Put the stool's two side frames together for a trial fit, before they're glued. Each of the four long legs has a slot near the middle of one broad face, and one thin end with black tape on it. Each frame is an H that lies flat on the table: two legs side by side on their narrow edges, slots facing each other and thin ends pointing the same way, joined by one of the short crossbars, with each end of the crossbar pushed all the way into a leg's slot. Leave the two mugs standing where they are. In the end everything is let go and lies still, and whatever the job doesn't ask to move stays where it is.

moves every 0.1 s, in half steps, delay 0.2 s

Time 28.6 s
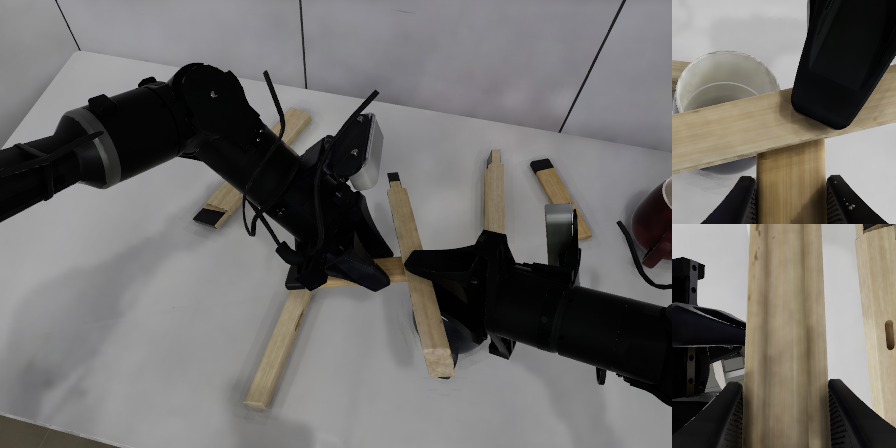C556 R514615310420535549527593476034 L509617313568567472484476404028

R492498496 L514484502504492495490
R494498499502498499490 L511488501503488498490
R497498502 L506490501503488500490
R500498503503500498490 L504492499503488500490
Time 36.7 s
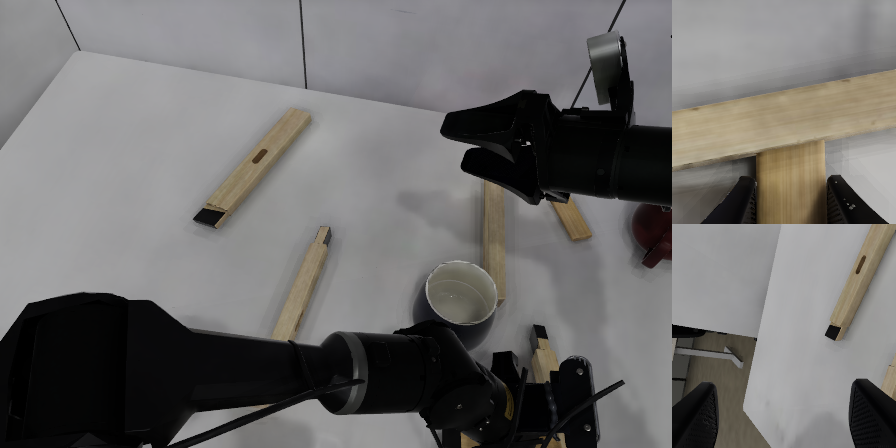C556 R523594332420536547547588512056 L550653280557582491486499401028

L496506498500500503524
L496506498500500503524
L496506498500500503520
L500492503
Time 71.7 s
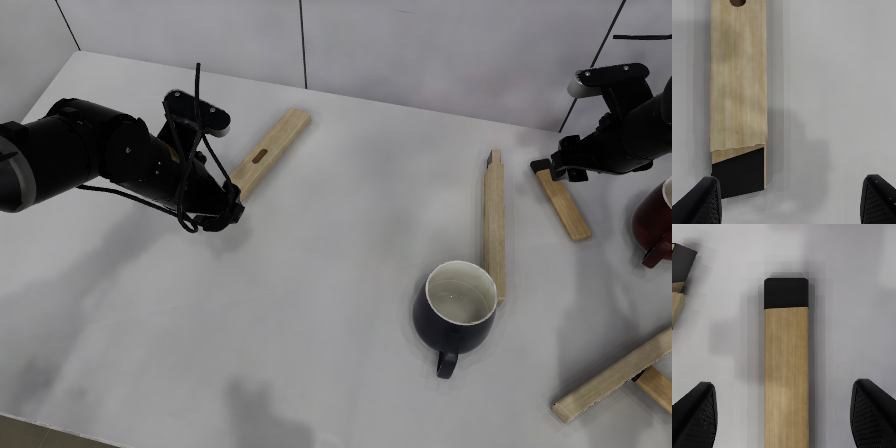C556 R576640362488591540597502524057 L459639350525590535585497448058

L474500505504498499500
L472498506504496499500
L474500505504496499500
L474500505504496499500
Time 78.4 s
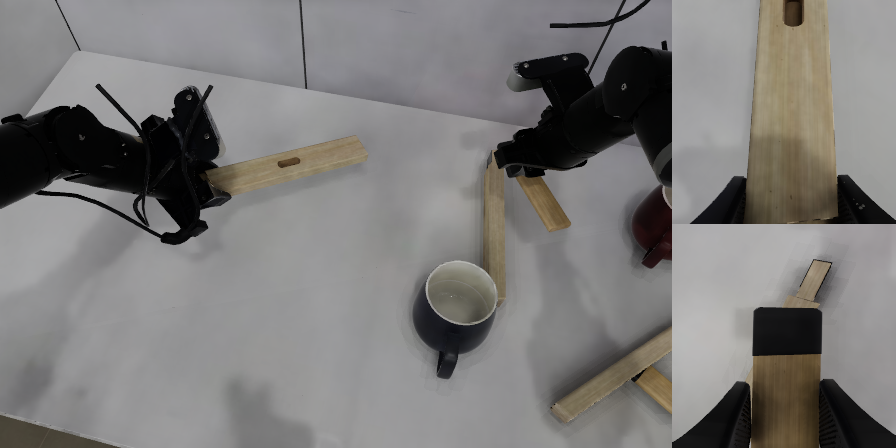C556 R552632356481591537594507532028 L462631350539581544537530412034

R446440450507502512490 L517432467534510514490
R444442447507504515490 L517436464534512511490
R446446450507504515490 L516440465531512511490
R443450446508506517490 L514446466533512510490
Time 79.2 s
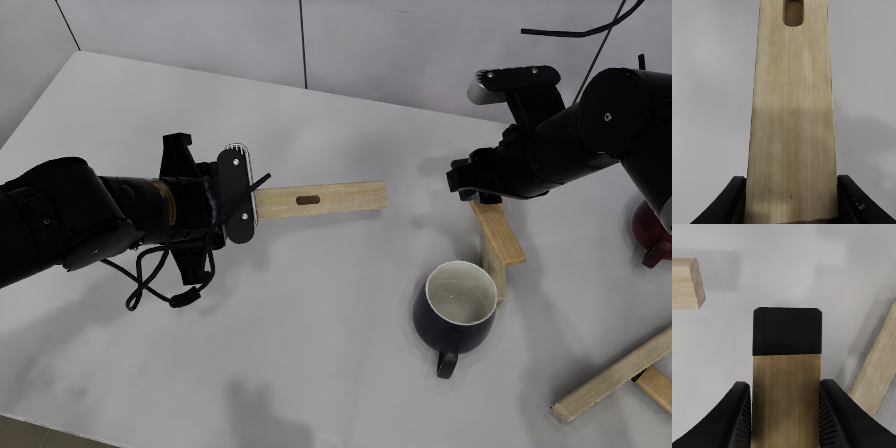C556 R533622338471588538594518530028 L468623335527577558510558419034

R442472449506514521490 L512464476529514505490
R440480448504514522490 L511464479529514505490
R438486447504516525490 L511466481531516507490
R444488450503516523490 L509468483529514505490
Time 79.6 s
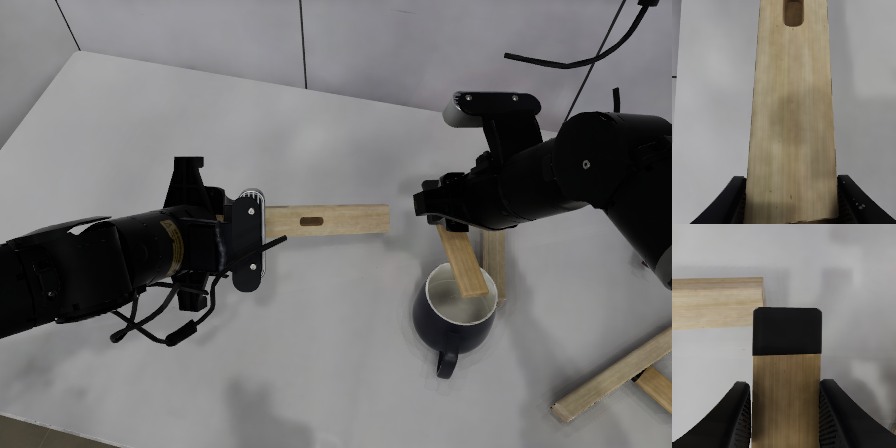C556 R525621331467585540594525524028 L469623331525572565498567426034

R444494450501514524490 L509470485529516505490
R442500449501514524490 L510470487529516505490
R446502453502512522490 L510470490528516504490
R450504458500510520490 L508470491528514504490
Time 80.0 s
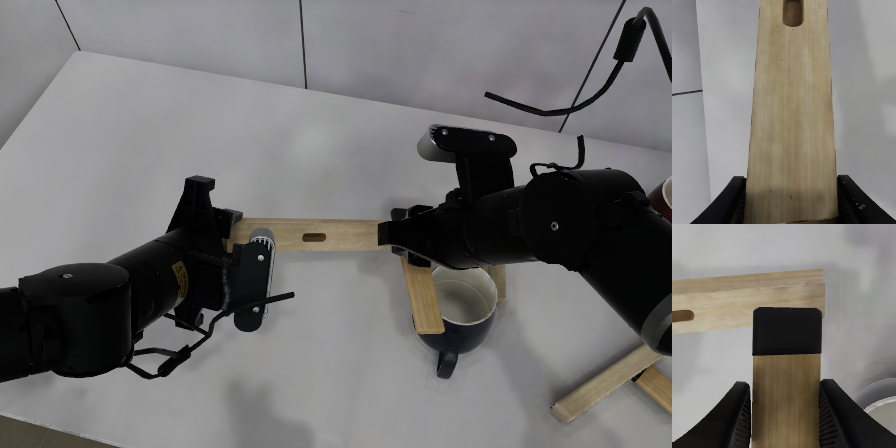C556 R514624321461582542592536516028 L471623327525564572482577438034

R456502463501510517490 L505470494525512503490
R463502468501508514490 L506470495524512502490
R469498473503506513490 L505472496520510500490
R482490483503504510490 L504474499512506496490
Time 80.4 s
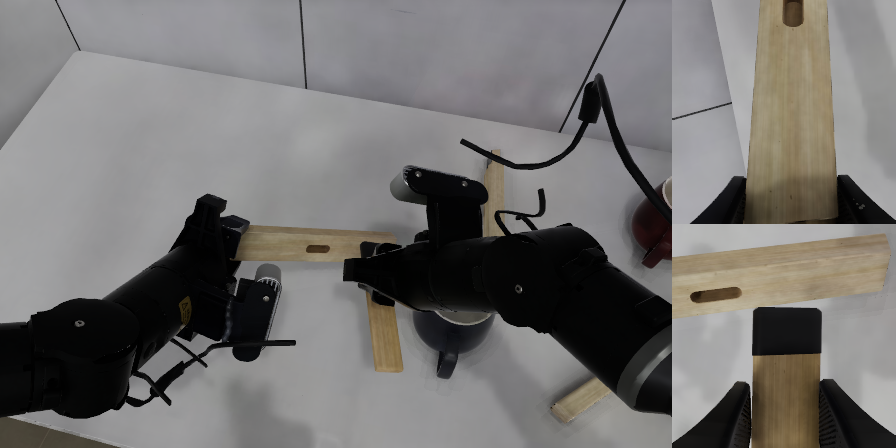C556 R506629314457580542590542511028 L472622325527557578471582450034

R485486497505504509490 L504474499514508499490
R484486505503504508490 L506474498517508499490
R483488508503504508490 L505476496520510502490
R483492508502502506490 L504476499518508501490
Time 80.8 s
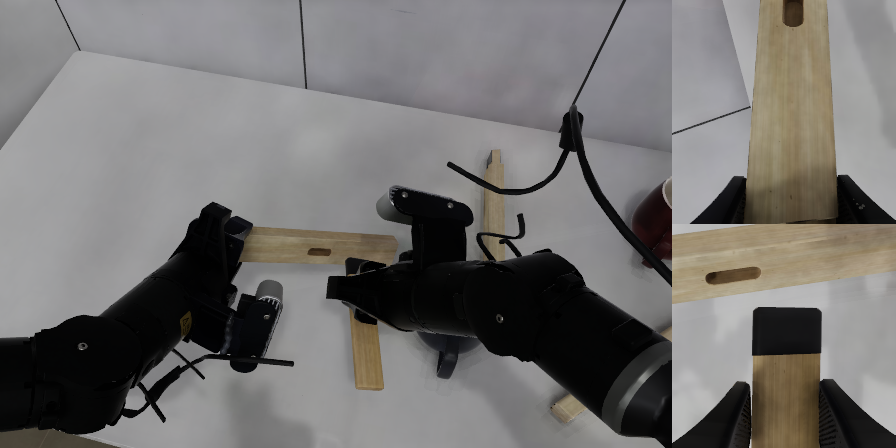C556 R503630312456579542589544510028 L472622324529553580467584457034

R489488509504502505490 L503480500513506500490
R490484513505502506490 L503480500512506499490
R489480519505502506490 L503482500510506500490
R490478523505502506490 L503482500512506499490
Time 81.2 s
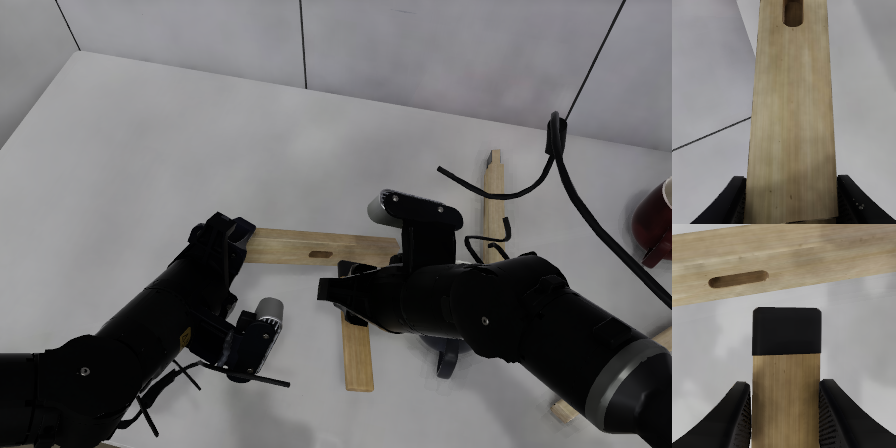C556 R501632312456580541589545509028 L473621324531547583461586466034

R493478518506502505490 L503482500509504498490
R496478511505500504490 L501482502505500496490
R498480507505500504490 L500484503504500495490
R499480508505500504490 L500484503502500493490
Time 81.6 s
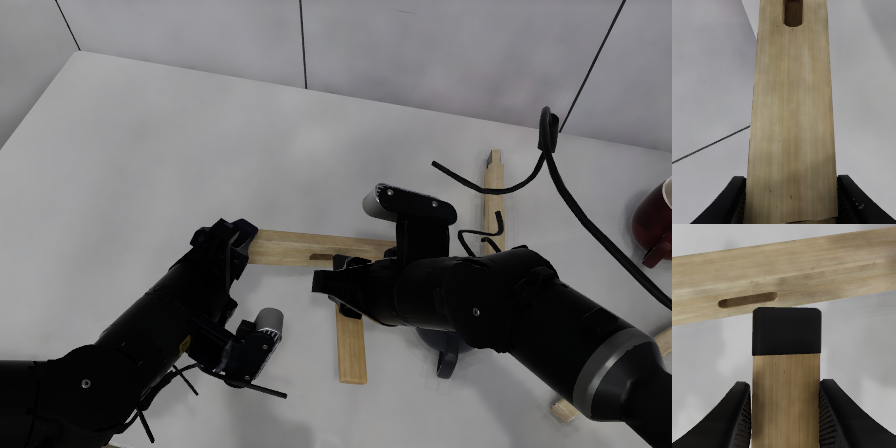C556 R500632314455579542589546508028 L473621323532544584458586471034

R499480506505500504490 L500484503502500493490
R499480506505500504490 L500486503
R499480506 L498486501
R498482504 L498490501
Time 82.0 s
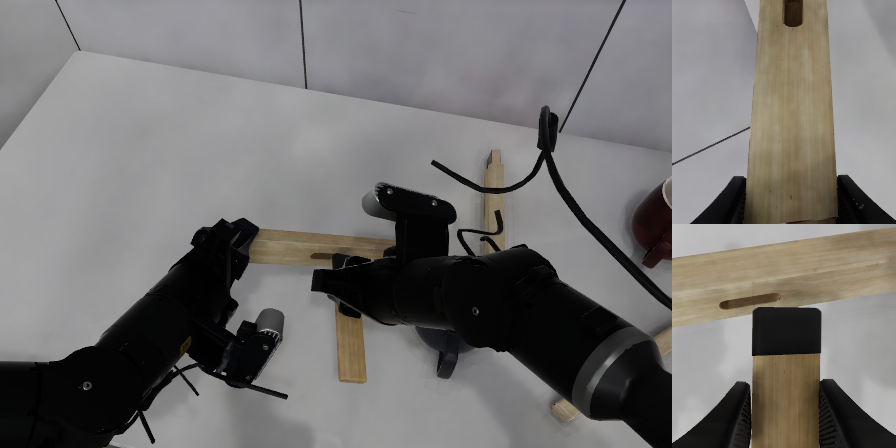C556 R499632314455579542588546508028 L474620323532543584458586472034

R500486503 L500492503
R501490502 L501496502
R500496500
R501498502
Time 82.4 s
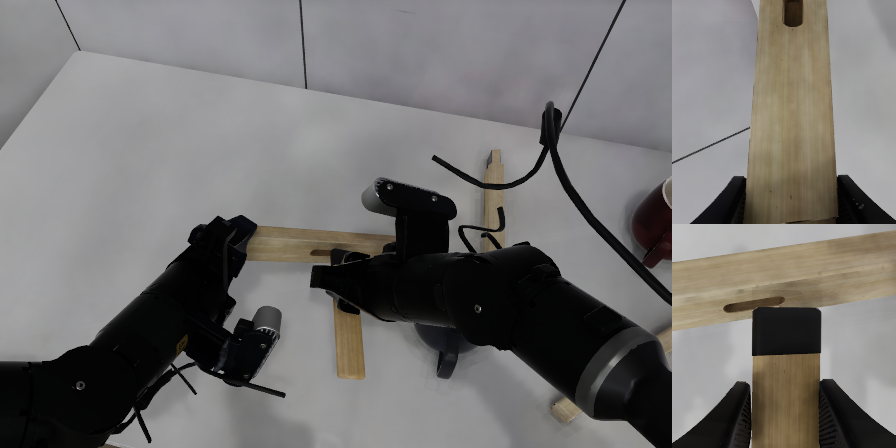C556 R499630315454578543588547509028 L473619323533542584459587472034

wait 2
R492508496497504502490
R487516493494506505490
R485514497494506505490
R487516500495504504490
R490518503
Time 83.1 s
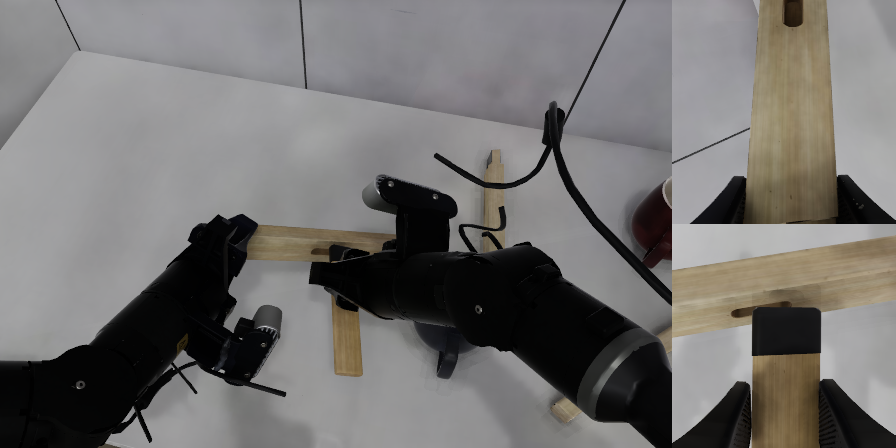C556 R498629315453576544587549508028 L474619323533542584460587472034

R491516507
R489512509
R487510510
R489514506
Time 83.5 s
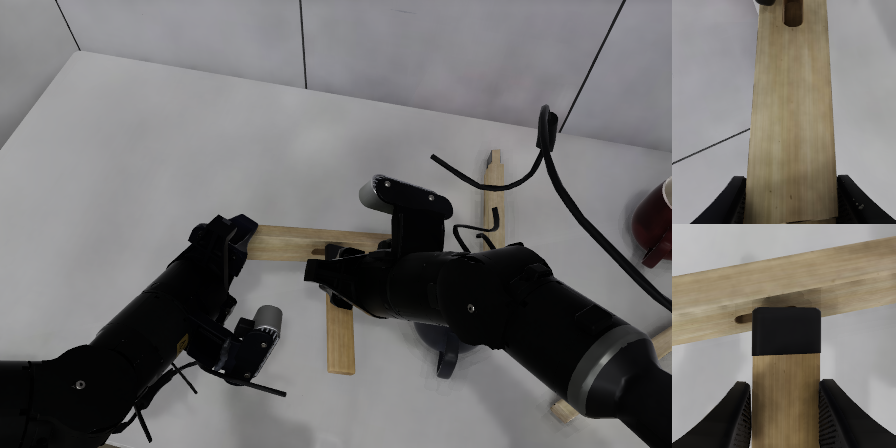C556 R497630316453576544587549507028 L474619323533542584460587472034

R488518501
R489520499 L502502496
R489524499 L503502498
R490522500499500498490 L503502498
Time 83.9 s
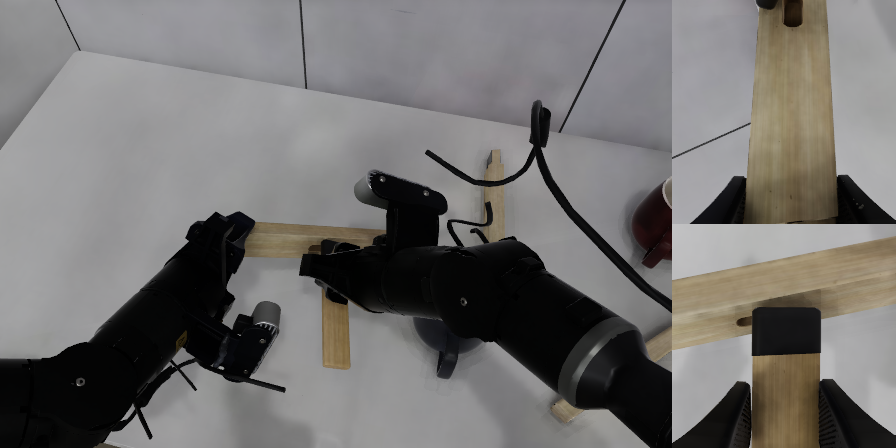C556 R496631317453576544586550507028 L473619324532542585460587472034

R490522500 L503502498
R489524499 L502502496
R489526499499498498490 L504502495
R490520497 L503502498
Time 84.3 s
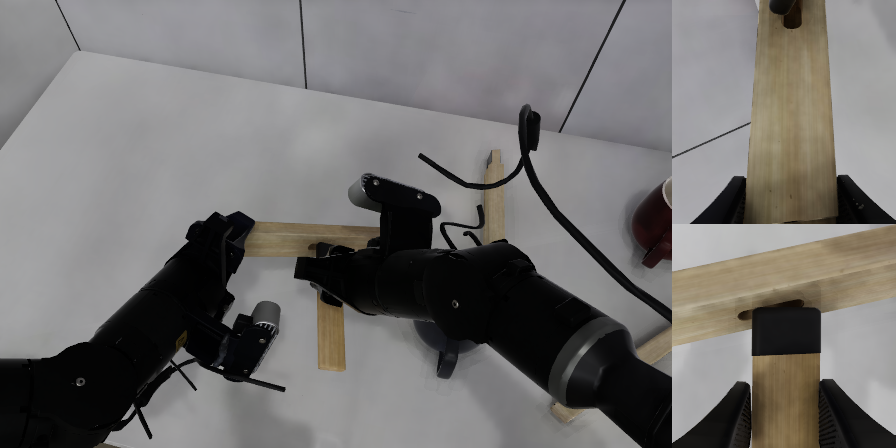C556 R495631317452576544586550507028 L473619324532542585460587472034

R490514497
R489508496499498498490
R488506494
R485502494500496497490
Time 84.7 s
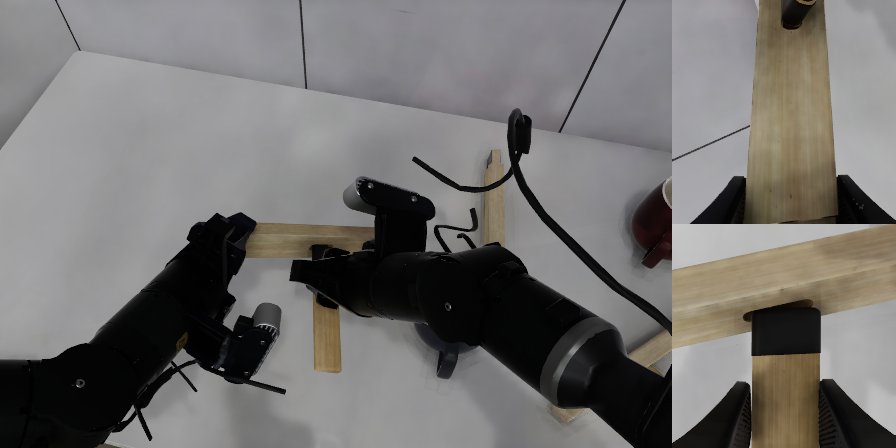C556 R494632317452576544586550507028 L473619324533542585460587472034

R482500493500494497490
R482500493500494497490
R485502494500494497490
R485502494
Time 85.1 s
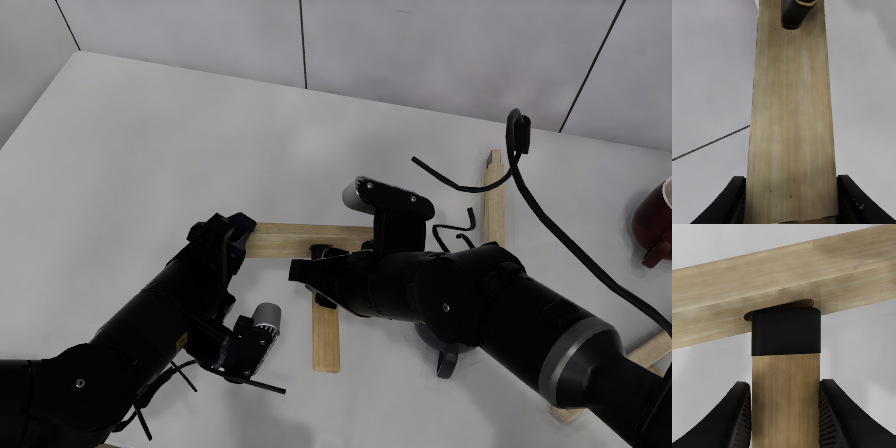C556 R494632317453576544587550507028 L473619324533542585460587472034

R485502494
R485502494
R487502493
R489502493
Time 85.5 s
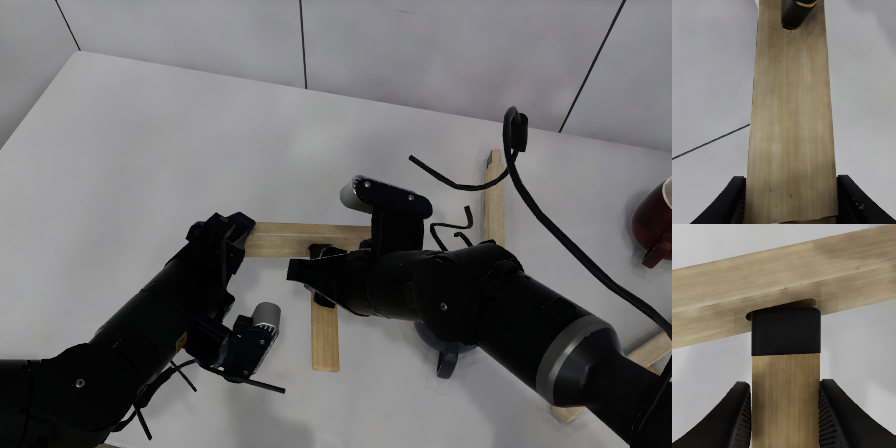C556 R493632317453577544587549508028 L473619324532542585460587472034

R494502495
R495502494
R496502495
R497500500494494499490
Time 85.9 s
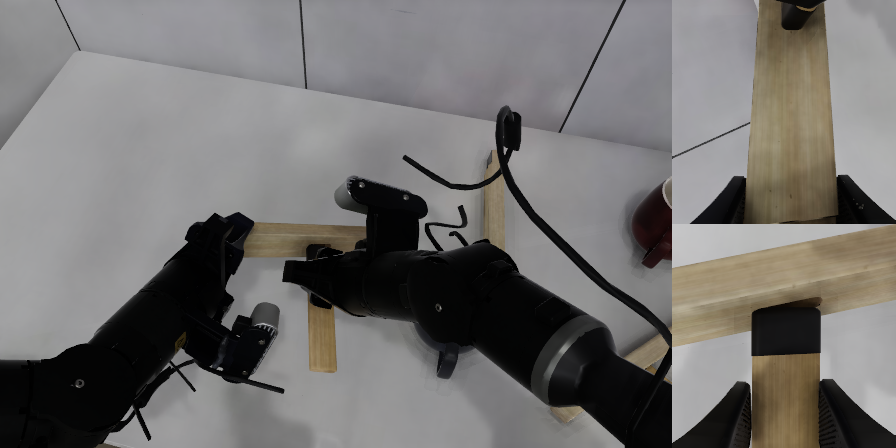C556 R492632317453577544587548509028 L473619324532542585460587472034

R501498504492490499490
R503498508488486497490
R505498509488486497490 L505498496
R507498512485486497490 L505498496
R508498514483486498490 L506500495
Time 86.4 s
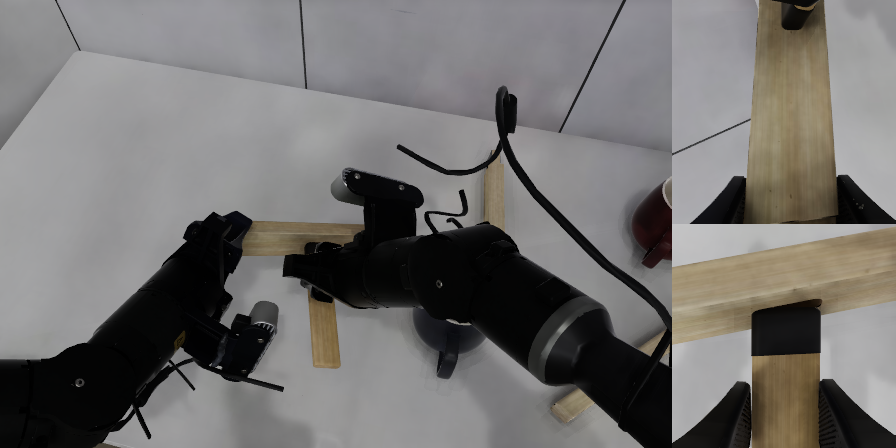C556 R492632318452580537587547513028 L472619324531542586459587472034

R511498517483486498490 L509500495
R510498520483486498490 L509500493
R516500521483488498490 L509500493
R520504520480488498490 L509500493
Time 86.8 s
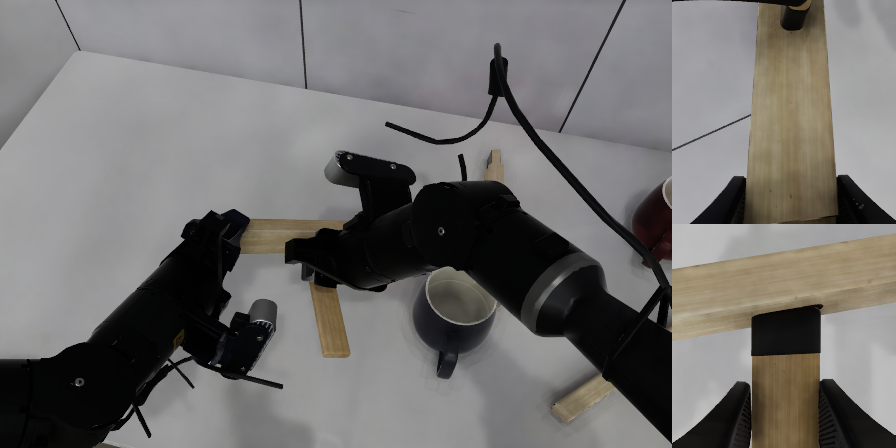C556 R492631319451583526587546517028 L471619325530541586459587472034

R521506517484488499490 L511500494
R521508517490488503490 L511500494
R521508517495488504490 L506500495
R518508519496488505490 L503498498
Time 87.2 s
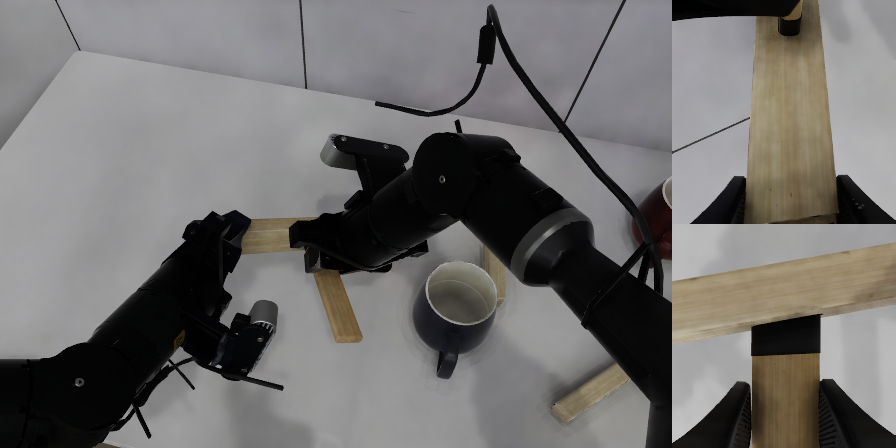C556 R493630321451586514586546521028 L472619324531542585459587472034

R513506517494500502490
R509506515489514499490
R507504515488524497490
R504504515486528495490
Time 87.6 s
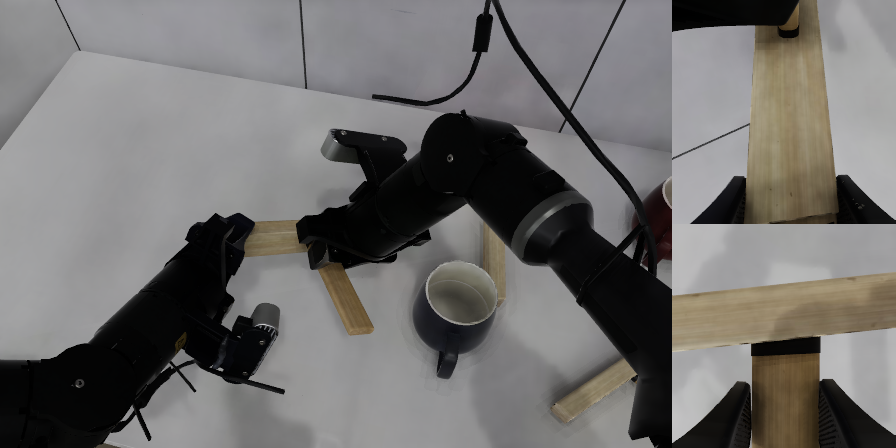C556 R494630322449586509584547527028 L473619324532542585459587472034

R508508517498516501490
R512514519512502509490
R516518521523490513490
R519518521528486516490
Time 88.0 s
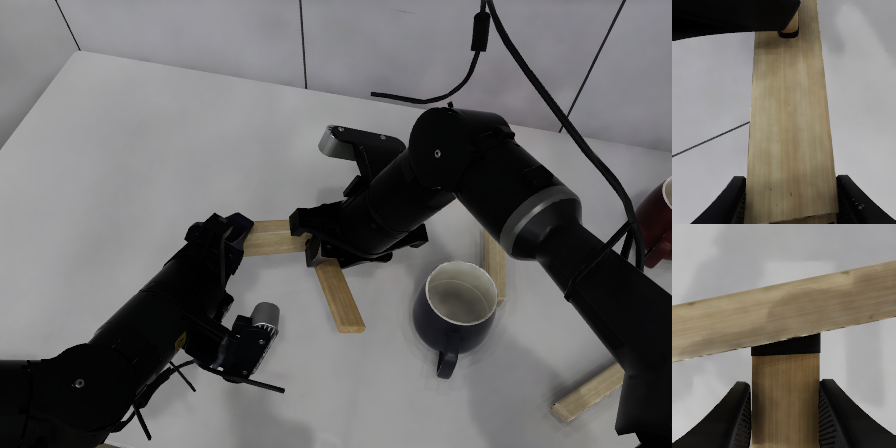C556 R493630322451587510586546522028 L473619324532542585459587472034

R515514519515498509490
R512510516504514502490
R510506513494526495490
R508506514491532495490
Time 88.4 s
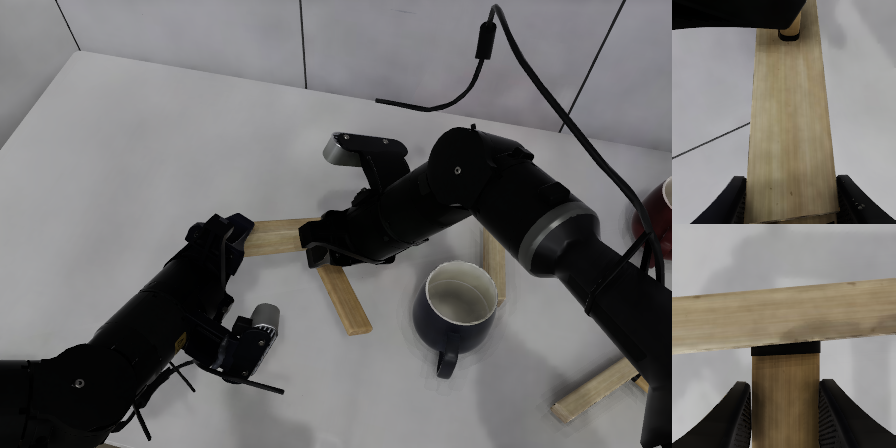C556 R493631323445582514581548532028 L473619324532542585459587472034

R512506519493514498490
R518508519498496501490
R522510521501480504490
R524510522503474508490
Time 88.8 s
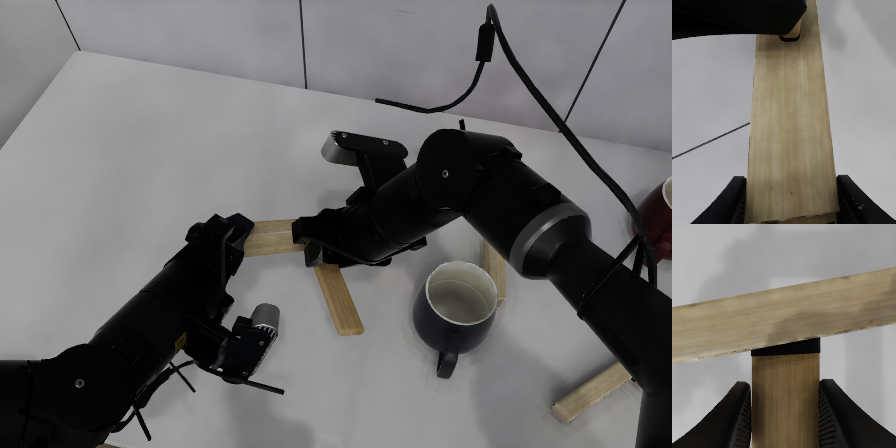C556 R493631323449584515585547525028 L473619324532542585459587472034

R521510517501488504490
R519508511498506501490
R516506505496520498490
R514506502493526498490
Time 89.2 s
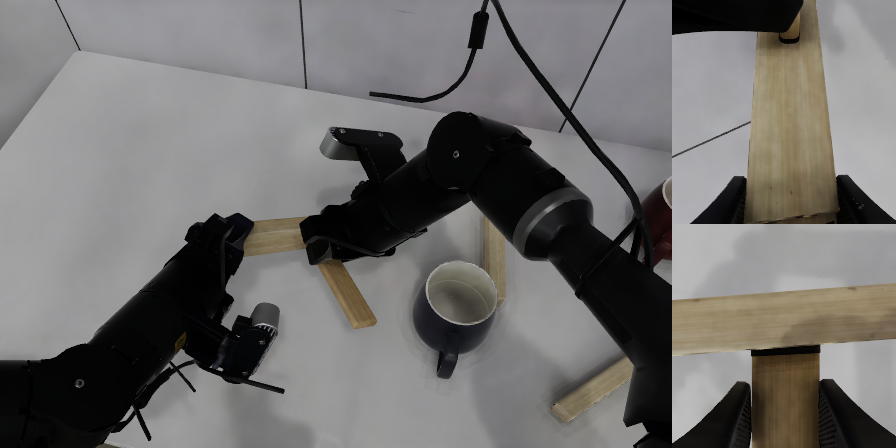C556 R493631324445583510580549536028 L473619324532542585460587472034

R514506502496524498490
R514506505497518500490
R515506506498512501490
R515506506497510500490
